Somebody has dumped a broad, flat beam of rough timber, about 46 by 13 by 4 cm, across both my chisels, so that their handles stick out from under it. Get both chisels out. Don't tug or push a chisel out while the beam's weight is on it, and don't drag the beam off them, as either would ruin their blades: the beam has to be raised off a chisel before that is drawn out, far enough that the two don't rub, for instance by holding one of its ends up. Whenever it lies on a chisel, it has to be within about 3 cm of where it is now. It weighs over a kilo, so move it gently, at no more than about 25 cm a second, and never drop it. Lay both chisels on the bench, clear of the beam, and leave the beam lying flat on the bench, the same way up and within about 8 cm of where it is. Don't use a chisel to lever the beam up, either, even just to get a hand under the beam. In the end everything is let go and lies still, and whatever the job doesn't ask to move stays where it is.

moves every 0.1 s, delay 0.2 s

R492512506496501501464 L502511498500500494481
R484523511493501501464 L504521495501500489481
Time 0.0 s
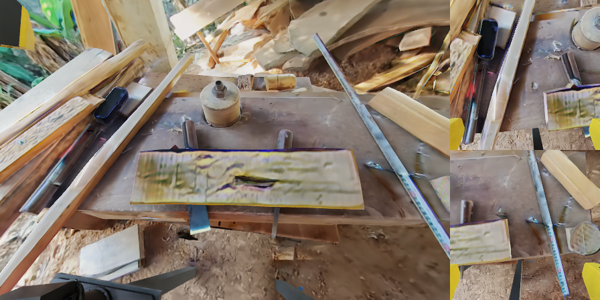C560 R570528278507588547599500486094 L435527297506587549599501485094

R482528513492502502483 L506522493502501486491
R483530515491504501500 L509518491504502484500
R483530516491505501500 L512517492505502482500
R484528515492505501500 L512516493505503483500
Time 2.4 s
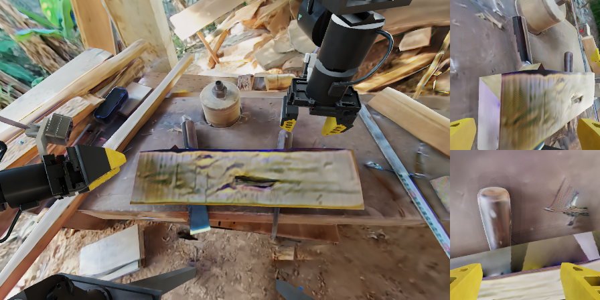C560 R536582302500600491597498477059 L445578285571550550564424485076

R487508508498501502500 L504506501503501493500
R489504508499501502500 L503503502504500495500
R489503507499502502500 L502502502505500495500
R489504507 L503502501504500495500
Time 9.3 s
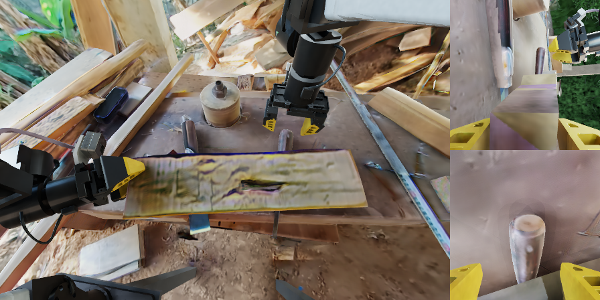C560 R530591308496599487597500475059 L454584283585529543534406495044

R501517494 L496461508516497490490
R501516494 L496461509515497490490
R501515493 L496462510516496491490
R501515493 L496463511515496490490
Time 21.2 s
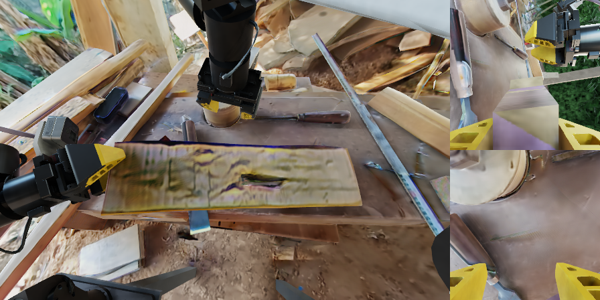C560 R496575311496599514596507472052 L454568283585518550528405486040

R462522505503480495500 L501498499
R463523506503480495500 L501498500
R473521503501485495500 L501498500
R477519504501487496500 L501498499
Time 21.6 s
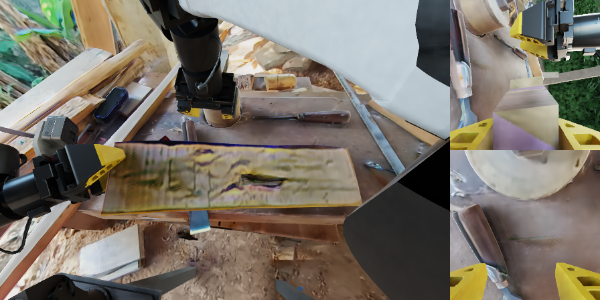C560 R486578312497599516599505490052 L454568283585517550528405485040

R478518505502489496500
R478519504501489496500
R478520502501489496500
R481519501500490496500
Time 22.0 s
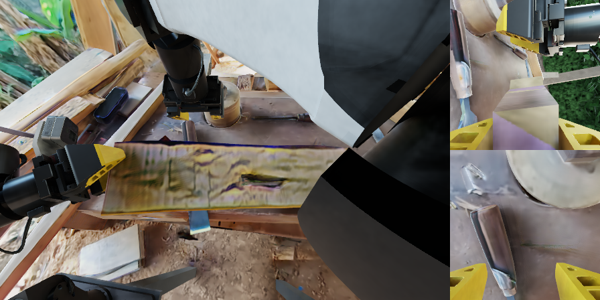C560 R480581313496598518600504500052 L454568283585517550528405485040

R483518500500491496500
R484517500500491496500
R485518499500492496500
R485519499499492496500
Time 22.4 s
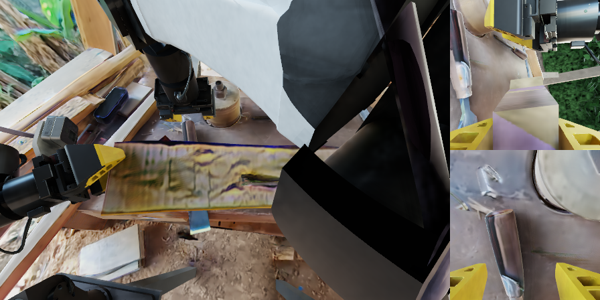C560 R476582314496598519600503506052 L454567283585517550528405485040

R487518499499493496500
R489517498499494496500
R492516498499495497500
R492515498499495497500
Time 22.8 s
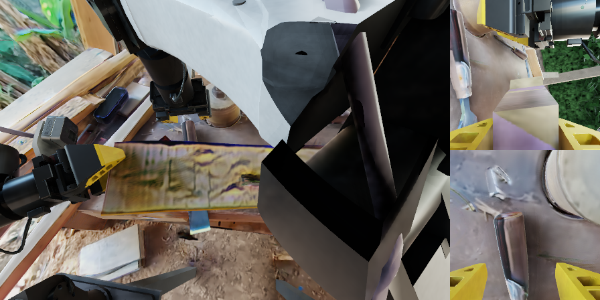C560 R474583315496598519599502510052 L454567283585517550528405484040

R493515498499496497500
R493515498499496497500
R494513498499497497500
R496508499499498498500
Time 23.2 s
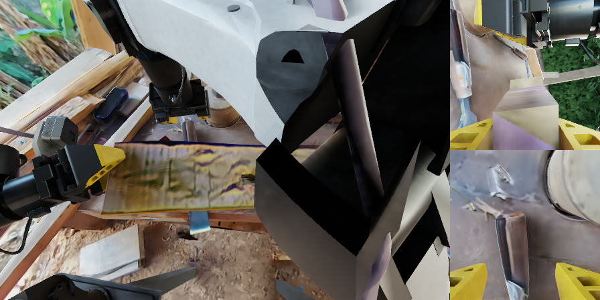C560 R473585315496598519599501512052 L454567283585517550528405484040

R498502500
hold
hold
hold
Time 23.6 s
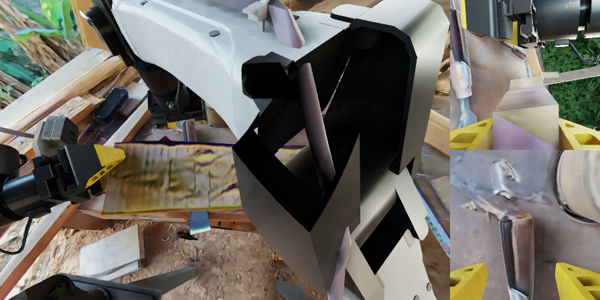C560 R471587315498598519599500514052 L454568283585517550528405484040

hold
hold
hold
hold
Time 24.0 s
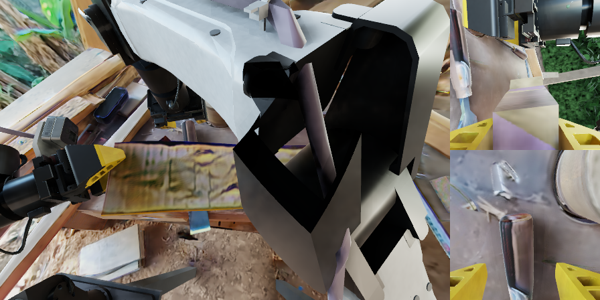C560 R471587315498598519599500514052 L454568283585517550528405484040

R499512499500499500500
R497520498500498500500
R499524495
R500520494
R500517495
R501515496500498500500
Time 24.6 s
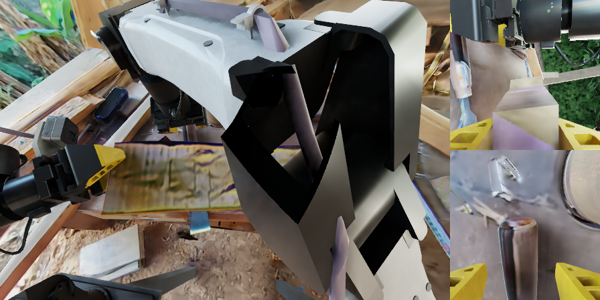C560 R470593315498598519599499515052 L454568283585517550528405484040

R501512496
R501508496
R501505497
R501506496
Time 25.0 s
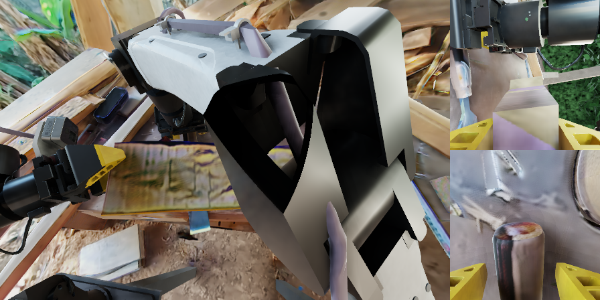C560 R470598314498598518599499516052 L454568283585517550528405484040

R501506496
R501504497
R501502497
R501500497
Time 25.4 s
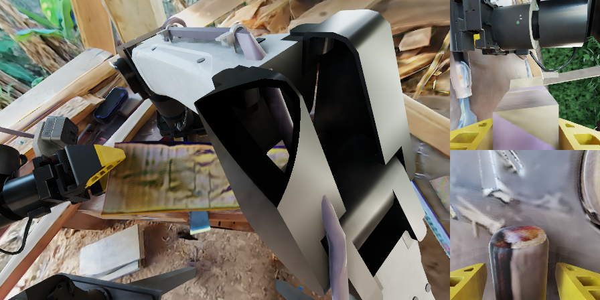C560 R470601314498598518599499517052 L454568283585517550528405484040

R501499497
R501499498
R500497498
R499494499
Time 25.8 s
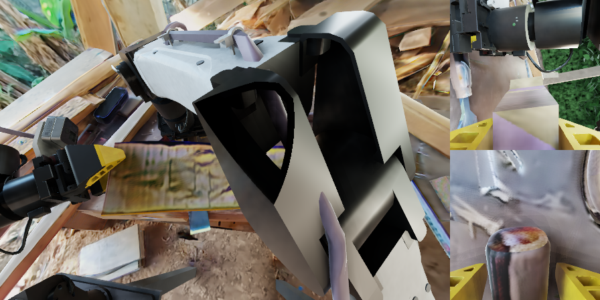C560 R471602314498598518599499517052 L454568283585517550528405484040

R499493500
R499493500
R499493500
R499494500
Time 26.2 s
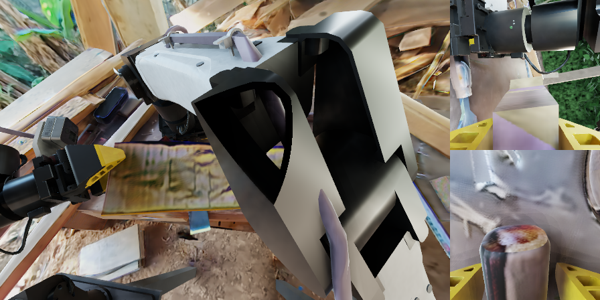C560 R471603313498598518599499517052 L454568283585517550528405484040

R499494501
R499496501
R500498501
hold
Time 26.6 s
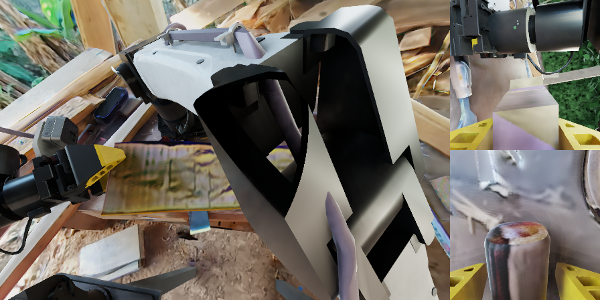C560 R471602313498598518598499517052 L454568283585517550528405484040

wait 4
R500500501500500500460
R500500501500500500460
R499500501500500500469
R500500501500500500468
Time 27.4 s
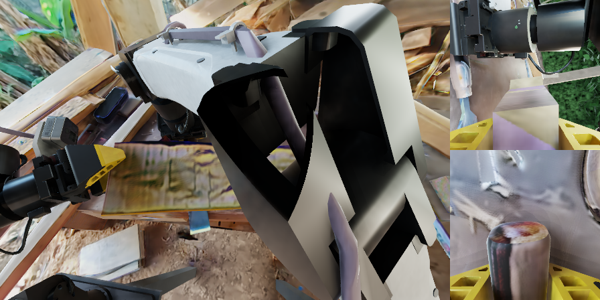C560 R471601313498598518598499517033 L454568283585517550528405484040

R500500501500500500468
R499497501499496500490
R499494502499492500490
R498492504499485500490
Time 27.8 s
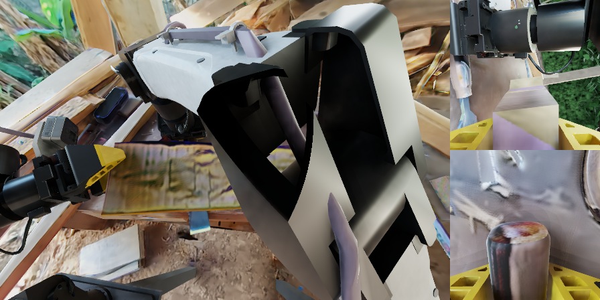C560 R471601313498598518598499518034 L454568283585517550528405485040

R497492504498479501490
R497494503498475501490
R498497503498473500490
R500500503498472500490
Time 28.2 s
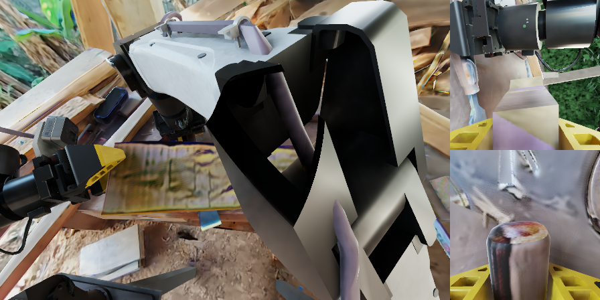C560 R469599314496598518595498532034 L454568283585517550528405485040

R501501503498472500490
R501503502498472500490
R500503501498472501490
R500503501498472501490
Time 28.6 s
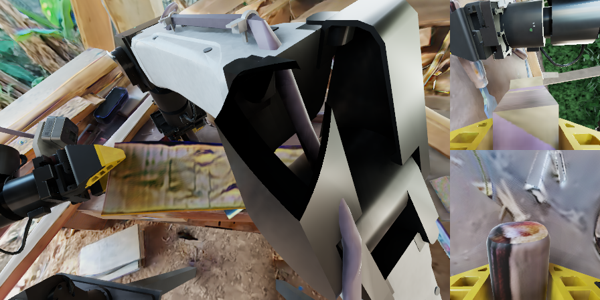C560 R469598314492598516582498557034 L454568283585517550528405485040

R500503500498472501490
R500503500498472501490
R500503499498472501490
R500504499498472500490
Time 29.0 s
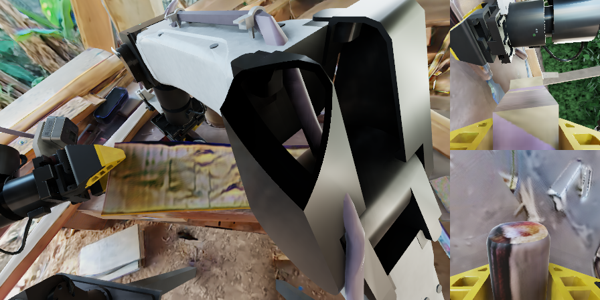C560 R468597313487598512563499578034 L454568283585517550528405485040

R500506499498472500490
R500510499498472500490
R501515499497472500490
R503519498496472499490
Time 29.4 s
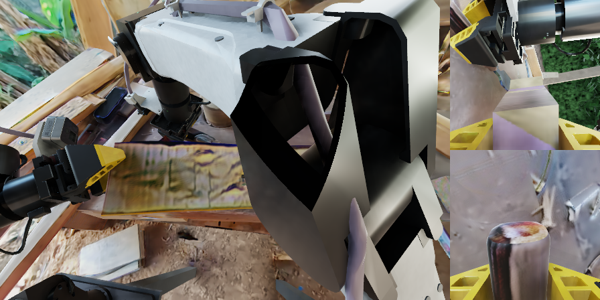C560 R467594312484598509539498592034 L454568283585517550528405485040

R503519498497472499490
R502520499497478500490
R502520500497485501490
R503520501497492501490
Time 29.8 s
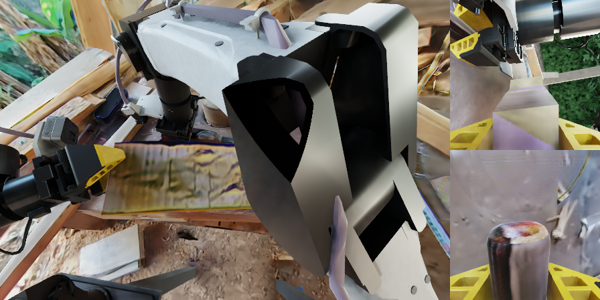C560 R467596311482598503512499599034 L454568283585517550528405485040

R505519501496496500490
R506519500496499499490
R506519499495500498490
R506519499495501498490
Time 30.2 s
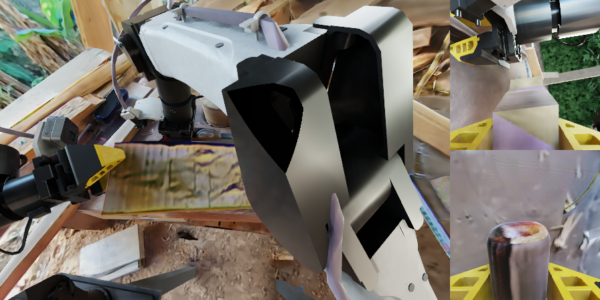C560 R466596311480598502501498600034 L454568283585517550528405485040

R506519499495501498490
R505516500496501499490
R503509500
R501502500
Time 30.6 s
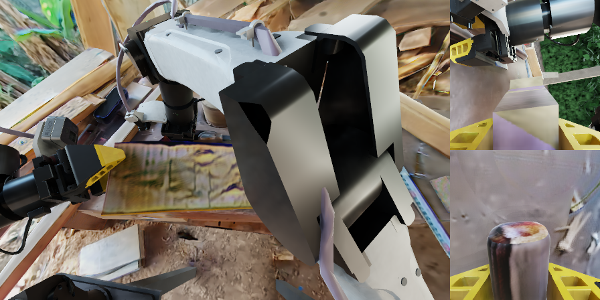C560 R467599311481598500501501600034 L454568283585517550528405485040

hold
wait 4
R500500500500500500516
R499500500500500500516
R499500500500500500514
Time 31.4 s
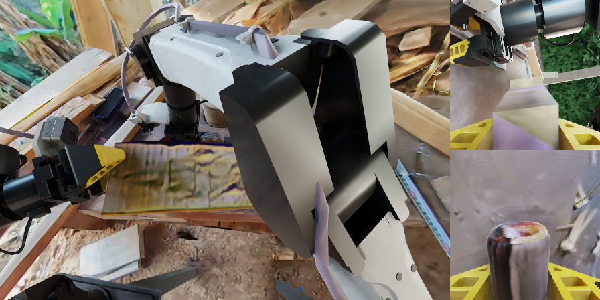C560 R468601311481598499502502600034 L454568283585517550528405485040

hold
hold
L500498501
R502489499500500503500
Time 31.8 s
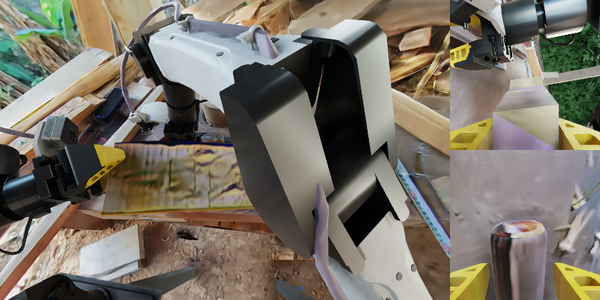C560 R468600311481598499502501600048 L454568283585517550528405485040

R503477499500500506500
R507464499500500509500
R510450499501500512500
R508447500502500512500
R511445498503499511500
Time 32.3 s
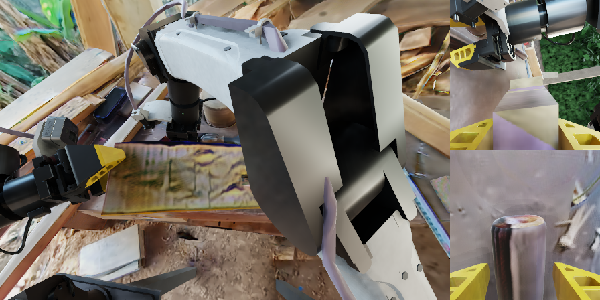C560 R469598311477597497502504600048 L454568283585517550528405485040

R515448495502499510500
R518452493501499508500
R524454494501502507500 L499501501500500498490
R529456493502505506500 L499503503499500497490
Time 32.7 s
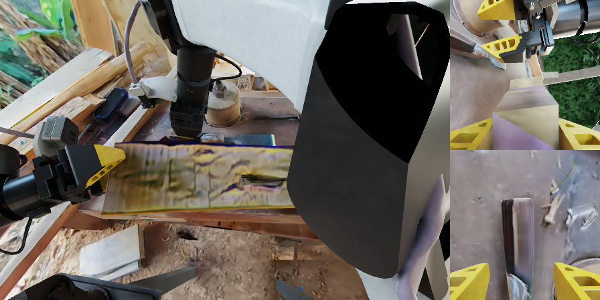C560 R473585312468595498503503600048 L454568283585517550528405485040

R531460492502506504500 L499504503
R535463492502509503500 L498506505499501497490
R537468491502511501500 L497509506499501496490
R538472490501512500500 L496509507499501496490
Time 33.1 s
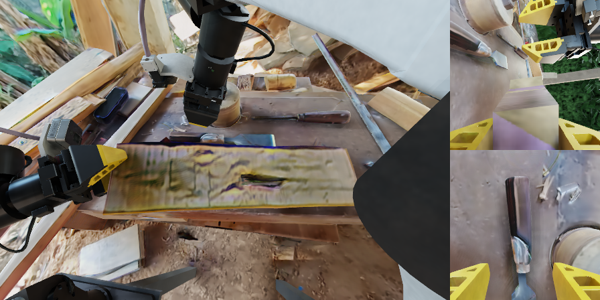C560 R482575311464593500509503600048 L454570283585518549526404489040

R539473491501514500500 L496507509501501497490
R542474491501515499500 L495506511502501497490
R542476491501515499500 L495506512502500497490
R543477490501516498500 L495506513503501497490
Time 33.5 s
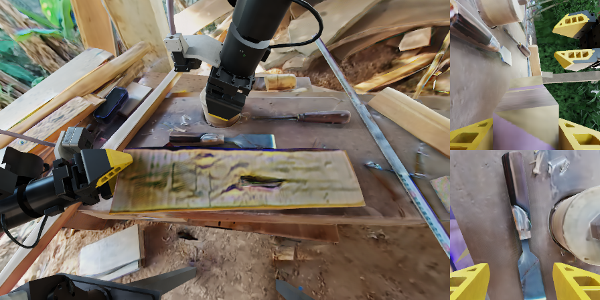C560 R494568310463593504520503598048 L453576284586517547522402497040

R544478488500516497500 L496506512501501497490
R542480488500516497500 L495507512502501497490
R543481488501517496500 L496507511501501498490
R544483486500517496500 L496507511501501498490
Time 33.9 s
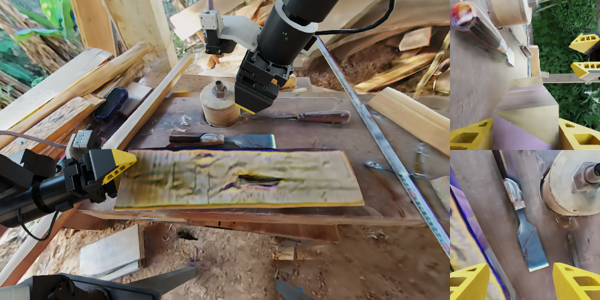C560 R507562308465593509534504594048 L452580286587516547518402500040

R544484485500517495500 L497506510500501498490
R544485485500517495500 L497503508
R543486484500517495500 L498500507
R541487484500516495500 L499498506503501501490
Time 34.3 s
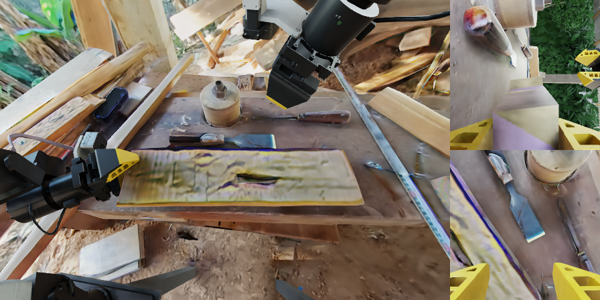C560 R520558305469594513549504587048 L451584288588514546514401503040

R530490487500512496500 L499498505
R525492487500511496500 L499498504
R522493487500510497500 L499498504
R523493487500510496500 L499498503
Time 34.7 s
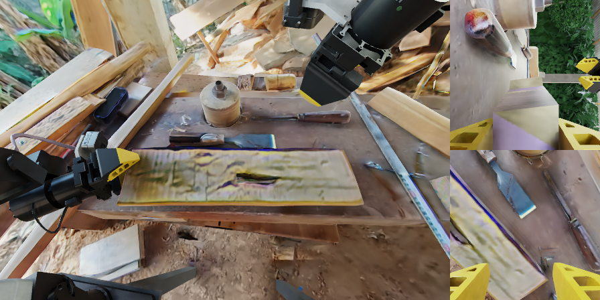C560 R531554303473595516560503580048 L451584289588513546514401502040

R520492488500509497500 L499499502
R517493489500507497500 L499500501
R515494490500506497500 L499500501
R514494490501506497500
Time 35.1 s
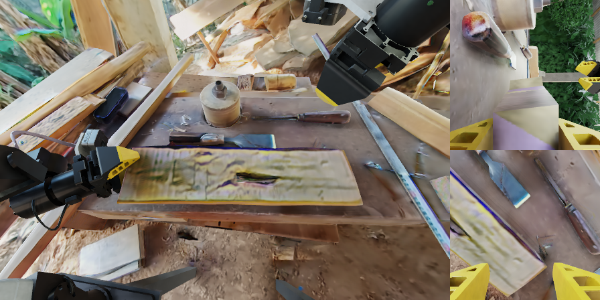C560 R536553301476595517565503576048 L451583290588513545514401501040

R513493491501506497500
R513492490501506497500
R512493490501506497500
R509494492502504497500
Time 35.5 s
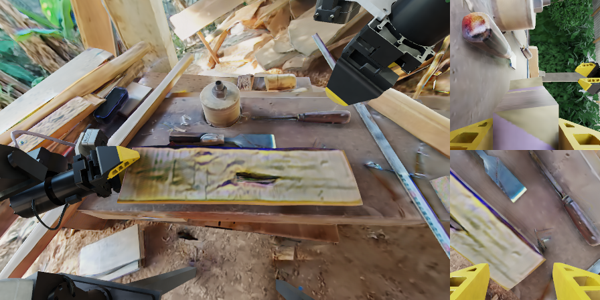C560 R539553300477596517568504573048 L451583290588513545514401501040

R507494492502504497500
R506495491501503497500
R505496491501503498500
R505496492501503498500
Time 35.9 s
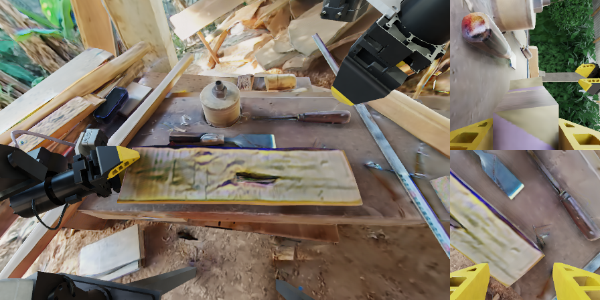C560 R541552300478596517570503571048 L451583290588513545515401501040

R505496492501503498500
R504496494501502498500
R503498496
R502501498
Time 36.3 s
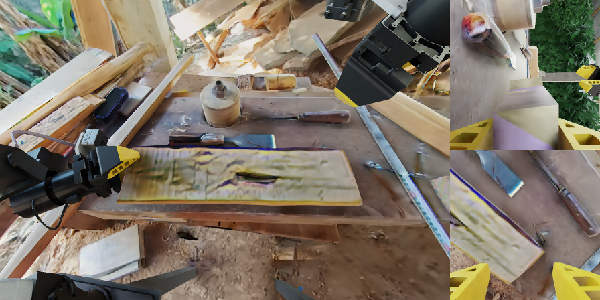C560 R542551298479596518571502570048 L451583290588513545515401501040

R501502499
hold
hold
hold
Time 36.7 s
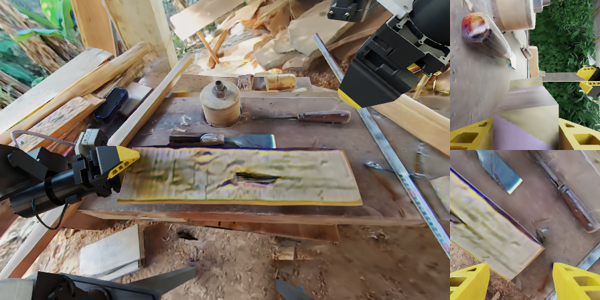C560 R542551298481596518572501570048 L451583290588513545515401501040

hold
R500500500500500500540 L500499500500500501540
R500500500500500500540 L501497500500500502540
R500500500500500500526 L502498499500500505540
R500500500500500500508 L503498498501500509510
